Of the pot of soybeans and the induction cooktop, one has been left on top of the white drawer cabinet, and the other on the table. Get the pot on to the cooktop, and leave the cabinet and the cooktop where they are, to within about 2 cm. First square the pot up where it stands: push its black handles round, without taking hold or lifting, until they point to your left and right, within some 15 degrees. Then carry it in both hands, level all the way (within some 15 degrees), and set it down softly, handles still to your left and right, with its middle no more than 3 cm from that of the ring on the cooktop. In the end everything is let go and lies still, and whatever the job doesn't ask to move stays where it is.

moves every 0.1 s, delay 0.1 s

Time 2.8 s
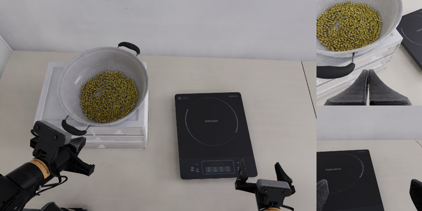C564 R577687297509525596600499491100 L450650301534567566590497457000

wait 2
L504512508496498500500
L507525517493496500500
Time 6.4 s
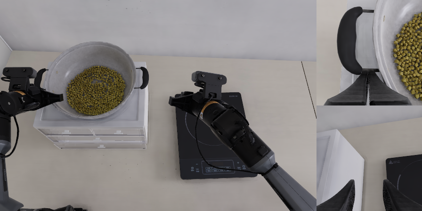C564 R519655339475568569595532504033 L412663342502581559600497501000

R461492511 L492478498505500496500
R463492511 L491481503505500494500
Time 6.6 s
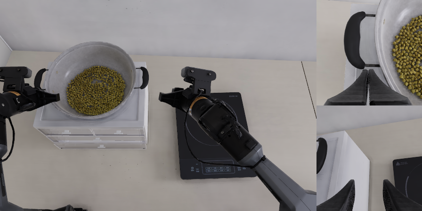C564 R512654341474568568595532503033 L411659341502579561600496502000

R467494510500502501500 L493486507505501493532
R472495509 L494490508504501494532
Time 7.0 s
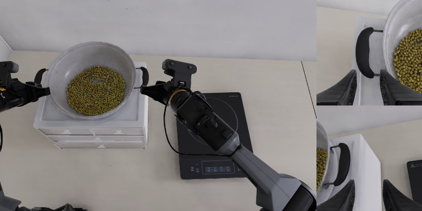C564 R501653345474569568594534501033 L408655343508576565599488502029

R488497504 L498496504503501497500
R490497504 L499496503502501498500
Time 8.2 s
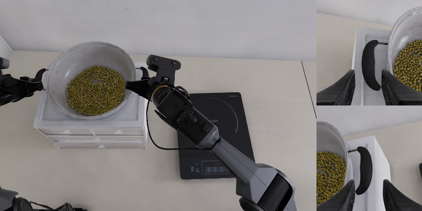C564 R492652348475568569594535500033 L405653346513572568598481502031

R500498501 L502499499
R500498501
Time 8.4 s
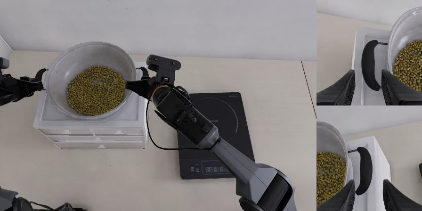C564 R492652348475568569594535500033 L405653346513572568598481501031

hold
hold
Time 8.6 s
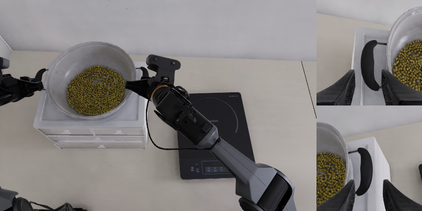C564 R492652348475567570594535500033 L405653346513572568598481501031

hold
hold
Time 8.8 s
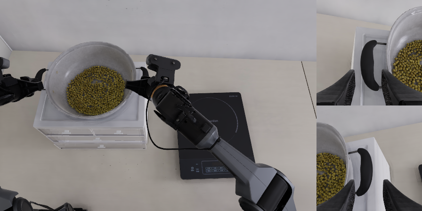C564 R492652348475567570594535500033 L405653346513572568598481501031

R499500506502500500500 L499499504502499500500
R498500512504500500500 L499499509504498500500
R497499517506500501500 L498499512506498501500
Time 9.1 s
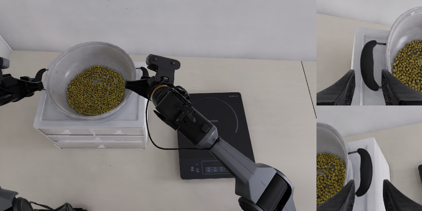C564 R492652348476567570594534500033 L405653347513571569598481501031

R495498520507500502500 L496499514507497501500
R495500520506500502500 L499503516506498501500
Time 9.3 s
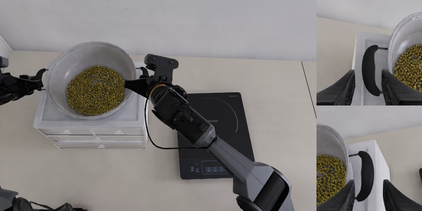C564 R491653350476565572594534501033 L405652348512569571598481502031

R496503520504500502500 L500507517504498501500
R496506517 L501513515
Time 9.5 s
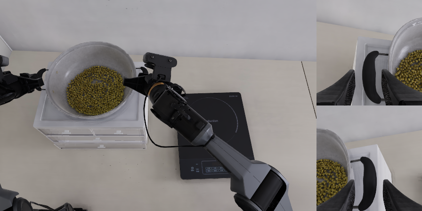C564 R490653353476564573594534502033 L405652350511566574598481502031

R496508514501500501500 L501517513499500500500
R498505509 L500514509
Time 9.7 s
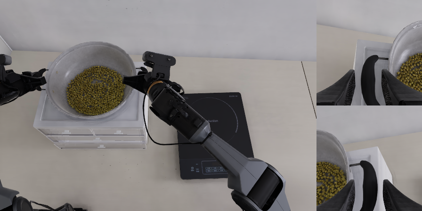C564 R489655355476563574594534502033 L405653352510566575598482502031

R498504506499499501500 L501513506498500499500
R498504505 L501513504497500500500
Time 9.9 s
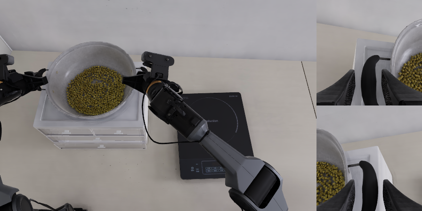C564 R489657356476564573594534502033 L405655353511566574598481502031

R498505505498499502500 L501513504497500500500
R497507503497498502500 L501514503496500500500
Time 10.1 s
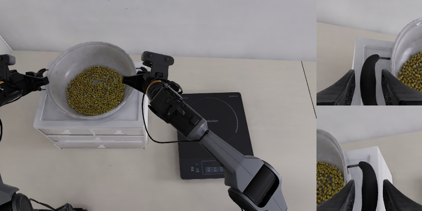C564 R489657357476564573594534502033 L406656354512567573598481502031

R497507502497498501500 L500515502496500500500
R497507501497498501500 L500515501496500500500
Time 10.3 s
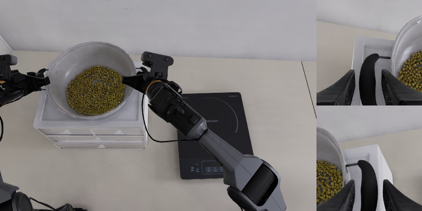C564 R488659357475565572594534502033 L406657354512568572598482501031

R497504501 L500514501496500500500
R499502501 L500511501497499500500
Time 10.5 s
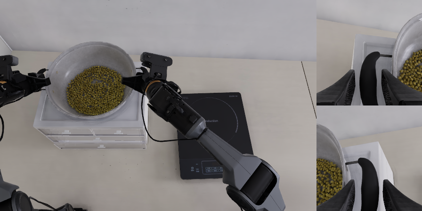C564 R488660357475566570594534502033 L406659354512569571598481501031

L500509501
R501499502 L500507501
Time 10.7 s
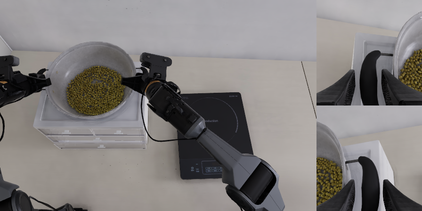C564 R487660357475567570594534502033 L406659354512570571598482501031

R501500502 L500506501
L500506501
